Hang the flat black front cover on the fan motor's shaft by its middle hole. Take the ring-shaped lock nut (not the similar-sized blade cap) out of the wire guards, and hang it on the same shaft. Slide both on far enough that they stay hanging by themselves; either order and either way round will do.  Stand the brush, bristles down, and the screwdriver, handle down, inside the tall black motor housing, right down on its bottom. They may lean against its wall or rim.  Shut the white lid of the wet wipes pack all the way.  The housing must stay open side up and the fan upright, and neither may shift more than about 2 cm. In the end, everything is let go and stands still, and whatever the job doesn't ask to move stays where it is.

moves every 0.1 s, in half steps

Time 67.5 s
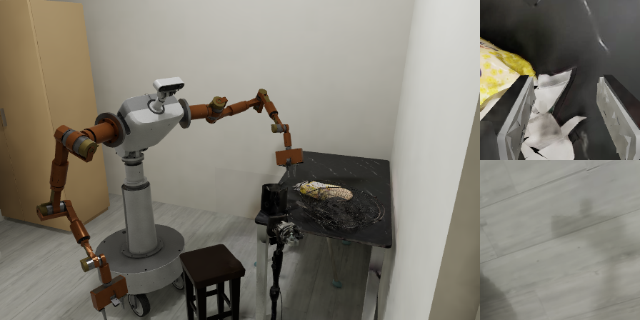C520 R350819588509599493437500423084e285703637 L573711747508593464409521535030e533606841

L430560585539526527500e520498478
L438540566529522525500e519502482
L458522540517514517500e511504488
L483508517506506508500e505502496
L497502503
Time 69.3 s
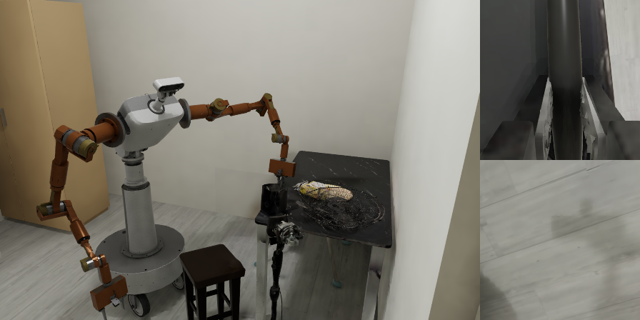C520 R350819588509599493437500423084e285703637 L559730756489598482413499549011e540612834

L500500500500500500489
L500500500500500500491
L500500500500500500491
L500500500500500500491
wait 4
L498484501
L498468504
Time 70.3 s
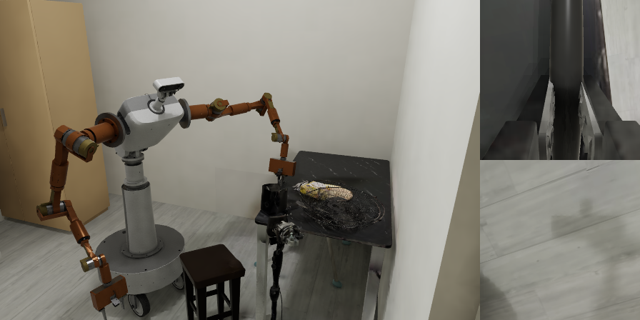C520 R350819588509599493437500423084e285703637 L559728757489598482413500549010e539610835

L494448508503498503491
L488436510505494506491
L481432508508494506491
L476434509508494506491
L485462504
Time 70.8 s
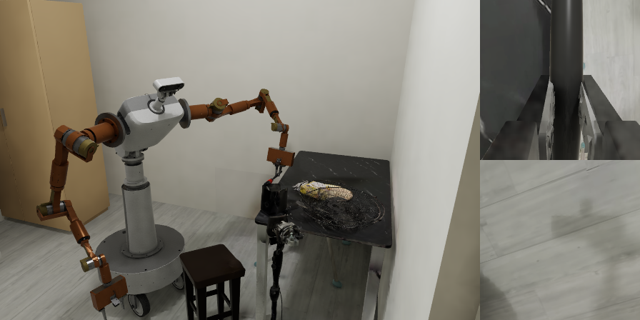C520 R350819588509599493437500423084e285703637 L554712759485598487411493545010e535605839

L497490503
hold
hold
L510502497498498494491e498496501
L538502492493494482491e494490505
L568498487490492469491e488484510
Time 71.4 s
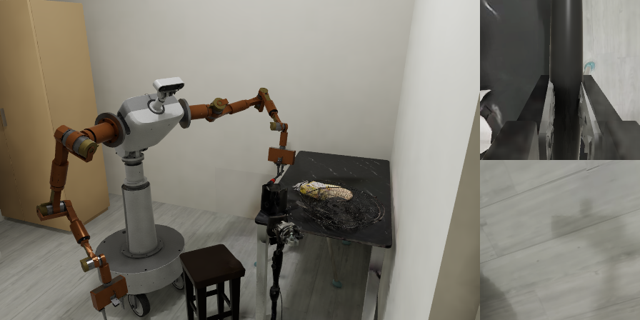C520 R350819588509599493437500423084e285703637 L560712758495598483409503542010e534603840

L583486477483492462491e485480513
L581474466476494460491e480478514
L566462457472498464491e479478515
L544458455473504471491e480480514
L525464461478504480491e485484510
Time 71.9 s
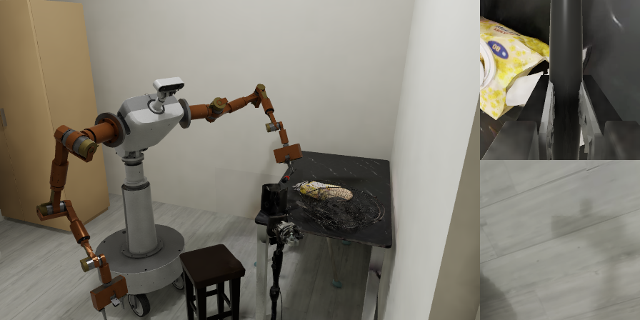C520 R350819588509599493437500423084e285703637 L577703748526589462415539535010e529598843

L509476477487504488491e490490506
L502492493496502495491e495496504
hold
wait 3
L503496495499502498491e500500500
L509488479495510491491e502504499
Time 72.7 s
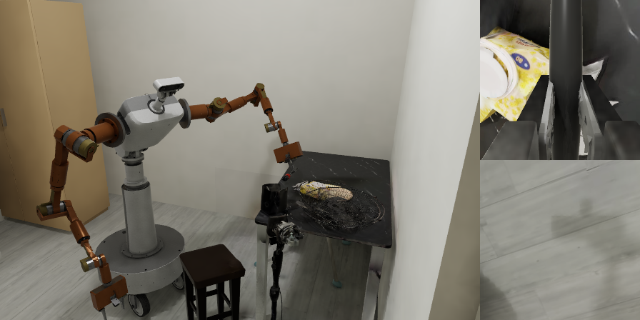C520 R350819588509599493437500423084e285703637 L578701745529585457418545535010e528597844

L516474457493520482491e504510499
L524460435488530473491e507516496
L525446418486538465491e509520495
L521430407485546458491e510524494
L512418396483552452491e512526493
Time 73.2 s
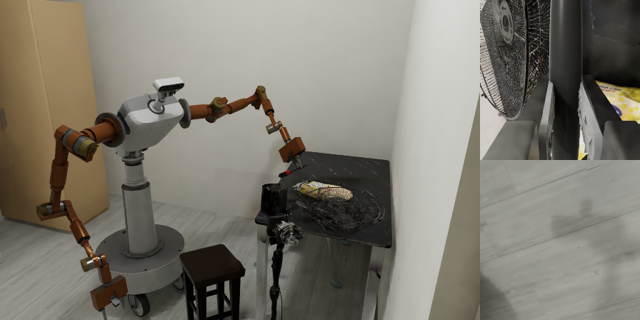C520 R350819588509599493437500423084e285703637 L583687725535569436452571551010e530602843

L501406389481556446491e514530491
L483398386483562439491e517532489
L464394389484564435491e517532486
L445396397482564432491e518530485
L427400407482566429491e517532483
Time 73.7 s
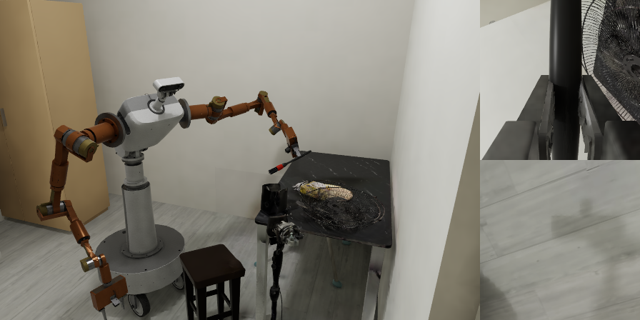C520 R350819588509599493437500423084e285703637 L575659696521538410532584543010e534610840

L413410422485564426491e519528482
L402432439488564424491e517528480
L398442450487562425491e519528479
L401460466488558429491e519524479
L404476479490556432491e518522477
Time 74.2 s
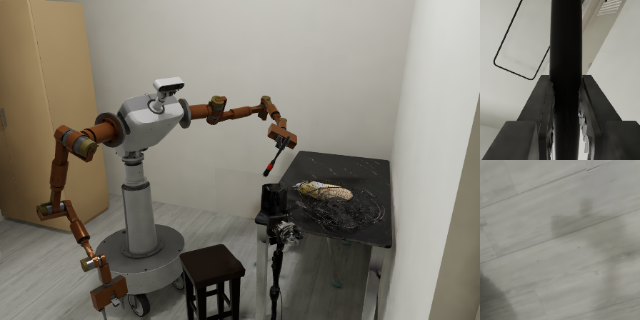C520 R350819588509599493437500423084e285703637 L548644683486524404591541497010e539616835

L416492490493552436491e516520479
L426502497492546441491e514516480
L439510502493540448491e513512481
L453516506497534456491e511510485
L467516507497526466491e508508488
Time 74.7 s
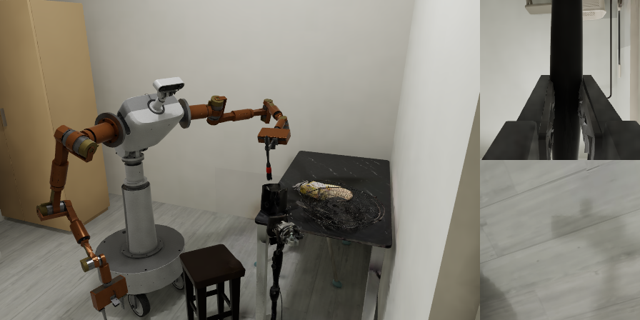C520 R350819588509599493437500423084e285703637 L532646683464532413591493460010e543620830

L478512505498518476491e506506492
L487508503498510486491e503504495
L496504501500504494491e503502497
hold
hold
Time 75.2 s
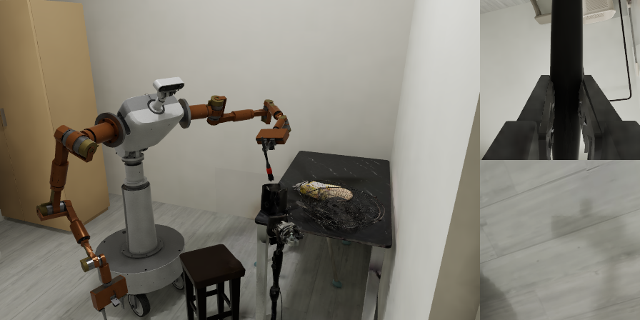C520 R350819588509599493437500423084e285703637 L529647684461535415587485453010e543621829

hold
hold
L499506498e502502499
L499526496498502501491e505502493
L502552493e508504488
L502578493500502503491e510508484
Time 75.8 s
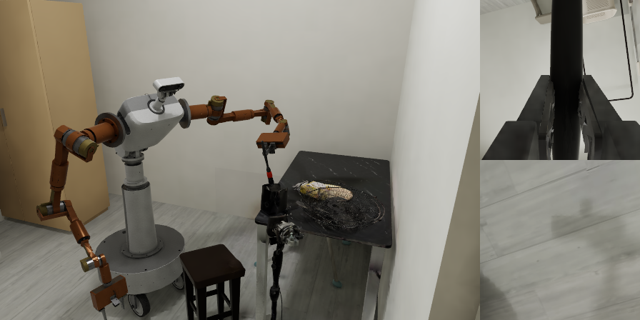C520 R350819588509599493437500423084e285703637 L530654682460534415587484453010e544621827

L502594496e512510480
L503608500e512512480
L501612504503498503491e512514480
L501604510505498503491e509514482
L499584511506498500491e507512486
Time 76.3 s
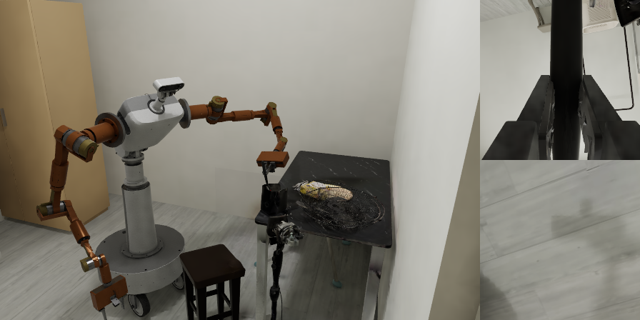C520 R350819588509599493437500423084e285703637 L530681683460535415587486453010e547624823

L501552507e504506492
L500522503e502502496
hold
hold
hold
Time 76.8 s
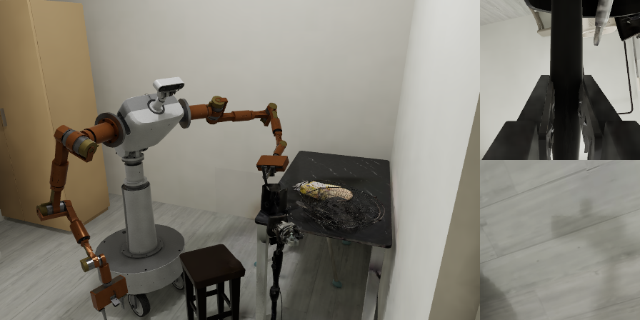C520 R350819588509599493437500423084e285703637 L530685684460536416587486453010e547625822

hold
L500502500
L500504500
L500506500
L500504500
L498504501
L498506501
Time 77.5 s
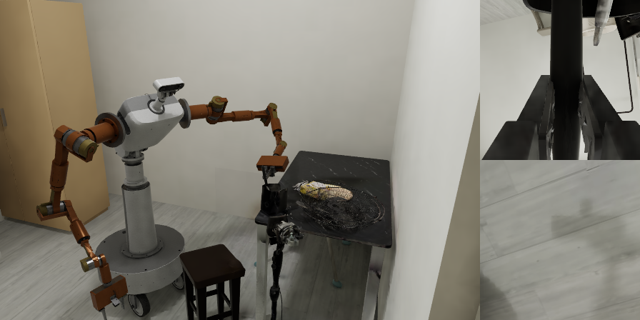C520 R350819588509599493437500423084e285703637 L530685684460536415587485453010e547625822

L500500500
L500500500
hold
hold
L500502500500500500540
L500502500500500500540
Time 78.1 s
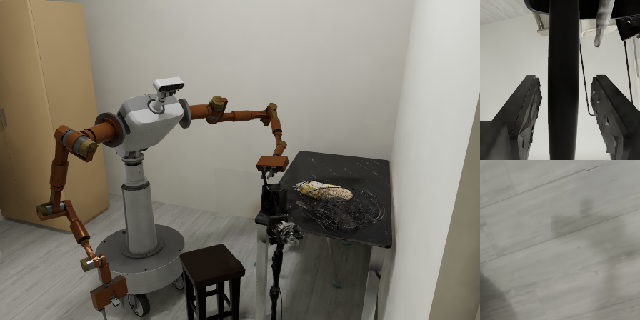C520 R350819588509599493437500423084e285703637 L530686684460536415587486453036e547625822

L500500500500500500536
L500500500500500500513
hold
hold
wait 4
L503484510
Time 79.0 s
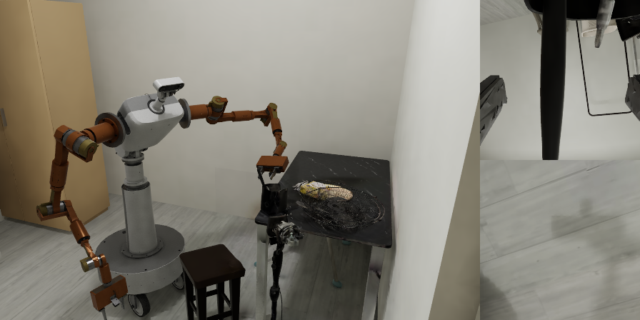C520 R350819588509599493437500423084e285703637 L530686684460536416587486453060e547624823

L508466519
L517448530
L521436537
L522426542
L522422544
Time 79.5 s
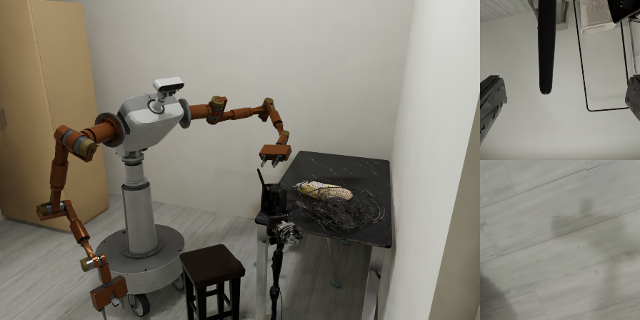C520 R350819588509599493437500423084e285703637 L535670693460536416587486453060e542618831

L515454527
L506488508
hold
hold
hold
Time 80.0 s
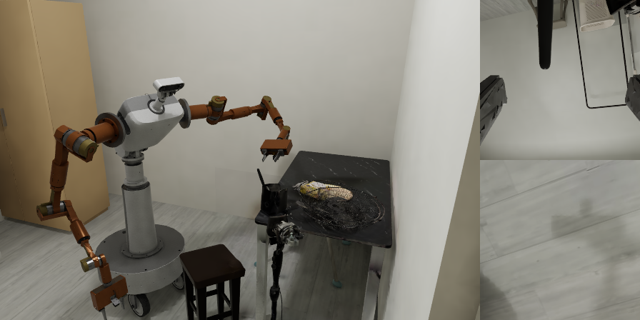C520 R350819588509599493437500423084e285703637 L536666695461536415587486453060e539616834

hold
hold
hold
hold
hold
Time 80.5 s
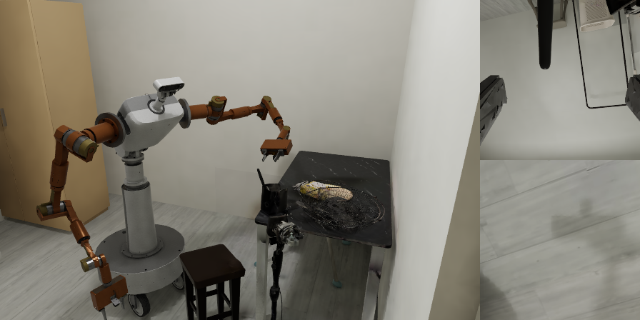C520 R350819588509599493437500423084e285703637 L536666695461536415587486453060e539616834

hold
hold
hold
hold
hold
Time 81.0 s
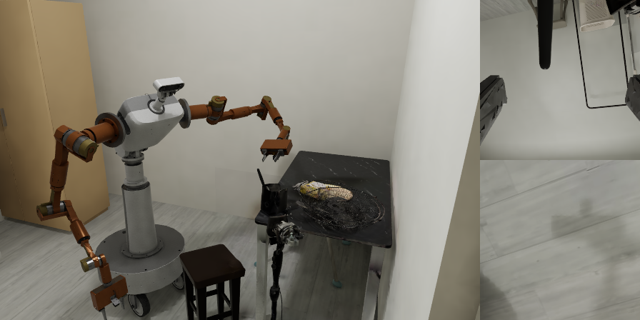C520 R350819588509599493437500423084e285703637 L536666695461536415587486453060e539616834

done
